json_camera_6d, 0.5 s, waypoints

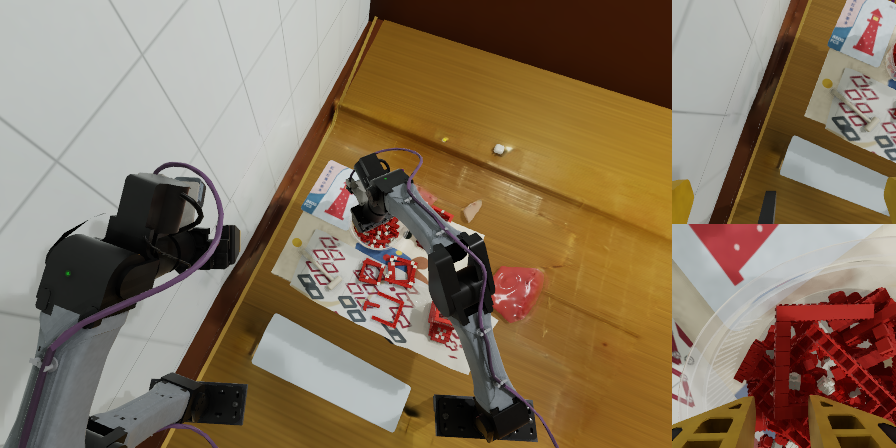R 79 -4 1007, -17 31 93, 87 -40 29, 22. L -227 21 620, 2 -12 99, 100 5 -2, 93. Camera 997, 1 -36 -93
{"right": {"position": [0.079, -0.004, 1.007], "rotation": [-0.461, -0.863, 0.205, 0.870, -0.395, 0.294], "gripper": 0.022}, "left": {"position": [-0.227, 0.021, 0.620], "rotation": [0.043, -0.991, -0.123, 0.999, 0.045, -0.018], "gripper": 0.093}}

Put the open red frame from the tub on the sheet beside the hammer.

{"right": {"position": [0.073, -0.010, 1.020], "rotation": [-0.449, -0.878, 0.164, 0.873, -0.392, 0.291], "gripper": 0.022}, "left": {"position": [-0.227, 0.021, 0.620], "rotation": [0.043, -0.991, -0.124, 0.999, 0.045, -0.017], "gripper": 0.093}}
